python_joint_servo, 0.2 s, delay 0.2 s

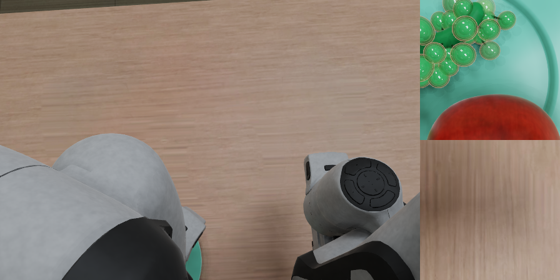R joints 16 18 -1 -164 -9 182 -21, 318 -153 128, 0 0 -100, 100 0 0, 77. L joints -16 36 -17 -162 -32 199 -4, 260 123 66, 0 2 -100, 77 -64 -1, 68. Camera 208 41 915, 32 -1 -95, -4 -100 0
right.servo_j([0.275, 0.319, -0.021, -2.861, -0.162, 3.182, -0.371])
right.gripper.move(0.077)
left.servo_j([-0.278, 0.621, -0.288, -2.835, -0.567, 3.478, -0.066])
left.gripper.move(0.068)

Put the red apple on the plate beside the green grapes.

right.gripper.move(0.078)
left.servo_j([-0.258, 0.678, -0.293, -2.801, -0.550, 3.500, -0.049])
left.gripper.move(0.064)
